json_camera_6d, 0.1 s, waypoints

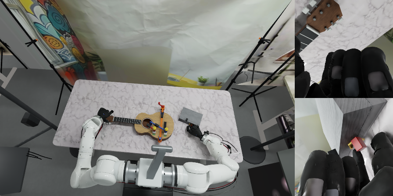R 395 263 1457, -11 2 99, 78 62 7, 29, tips 16 -133 209, 30 -158 195, 12 -122 113, 25 -126 115, 25 -115 98. L -332 158 1339, 10 51 86, 13 -86 49, 57, tips -31 132 197, -20 198 201, -9 130 109, -4 126 98, 9 126 85. Camera 1416, 0 -50 -87
{"right": {"position": [0.395, 0.263, 1.457], "rotation": [0.612, -0.787, 0.080, 0.783, 0.617, 0.074], "gripper": 0.029, "thumb": [0.016, -0.133, 0.209], "index": [0.030, -0.158, 0.195], "middle": [0.012, -0.122, 0.113], "ring": [0.025, -0.126, 0.115], "little": [0.025, -0.115, 0.098]}, "left": {"position": [-0.332, 0.158, 1.339], "rotation": [-0.986, -0.063, 0.153, 0.132, -0.859, 0.495], "gripper": 0.057, "thumb": [-0.031, 0.132, 0.197], "index": [-0.020, 0.198, 0.201], "middle": [-0.009, 0.130, 0.109], "ring": [-0.004, 0.126, 0.098], "little": [0.009, 0.126, 0.085]}}

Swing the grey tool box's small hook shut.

{"right": {"position": [0.396, 0.262, 1.457], "rotation": [0.615, -0.785, 0.075, 0.782, 0.619, 0.071], "gripper": 0.000, "thumb": [0.025, -0.142, 0.204], "index": [0.033, -0.147, 0.186], "middle": [0.012, -0.122, 0.113], "ring": [0.025, -0.126, 0.115], "little": [0.025, -0.115, 0.098]}, "left": {"position": [-0.332, 0.158, 1.340], "rotation": [-0.986, -0.065, 0.154, 0.134, -0.857, 0.497], "gripper": 0.059, "thumb": [-0.029, 0.133, 0.197], "index": [-0.019, 0.197, 0.201], "middle": [-0.009, 0.130, 0.109], "ring": [-0.004, 0.126, 0.098], "little": [0.009, 0.126, 0.085]}}
